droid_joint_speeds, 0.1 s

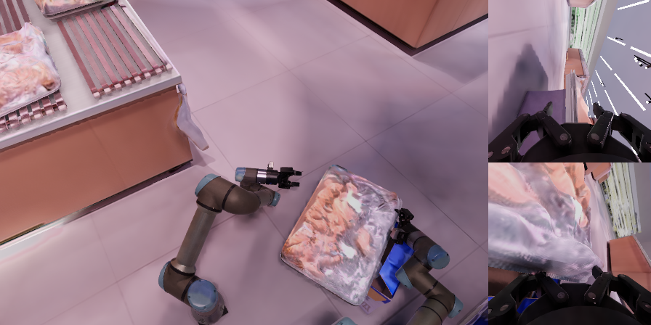R joints 98 -35 45 -136 -46 64, 871 142 243, 31 76 -57, 49 39 78, 88. L joints 118 -36 88 -231 -155 87, 668 539 208, 80 -60 0, 4 5 100, 87. Camera -21 -76 1600, 30 50 -82, 85 -52 -1

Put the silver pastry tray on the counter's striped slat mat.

[0.09, 0.05, -0.08, -0.05, -0.05, 0.10, 0.00, 0.00, 0.00, 0.00, 0.00, 0.00, 0.00, 0.00]
